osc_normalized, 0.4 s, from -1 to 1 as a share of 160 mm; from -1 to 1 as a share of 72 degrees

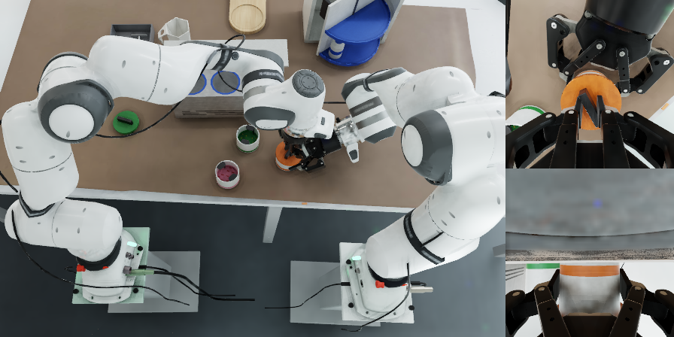R 283 -116 19, -31 87 -40, -94 -33 1, 71. L 287 -120 73, 1 1 -100, -81 -59 -2, 21. Camera -187 -27 1094, 37 1 -93, 6 -100 1

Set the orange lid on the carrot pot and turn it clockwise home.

[0.001, -0.001, 0.002, 0.000, 0.000, 0.000, 0.31, -0.006, -0.003, 0.014, -0.003, -0.004, -0.167, 1.00]
